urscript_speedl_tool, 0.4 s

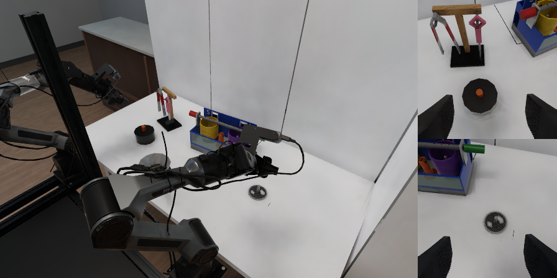R 117 517 537, 29 67 68, 92 1 -40, 69. L -333 517 892, 62 67 41, 55 0 -83, 69. Camera 764, 0 63 78, 100 0 0

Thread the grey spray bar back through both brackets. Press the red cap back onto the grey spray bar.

halt
